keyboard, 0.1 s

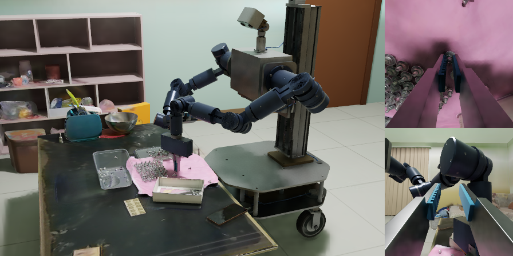R -28 593 1816, 28 -47 -84, -95 0 -31, 26. L -73 827 1710, 0 100 0, 77 0 -64, 9. Camera 848, 0 34 94, 100 0 0

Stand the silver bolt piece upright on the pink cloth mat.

L> f1 x9
